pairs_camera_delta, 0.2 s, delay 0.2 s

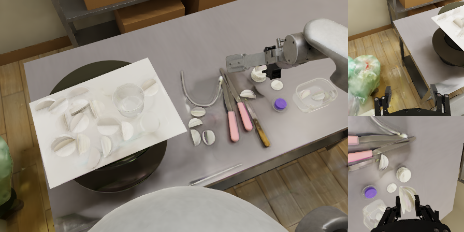R 267 -146 783, -1 -3 100, -18 -98 -3, 23. L -461 227 402, -2 -45 89, 100 -2 1, 71. Camera 833, 0 -47 -89

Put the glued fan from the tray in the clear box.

R: position x=+88 y=+23 z=+49 rotation rx=-9.2 ry=+6.8 rz=+23.8 grip=-1
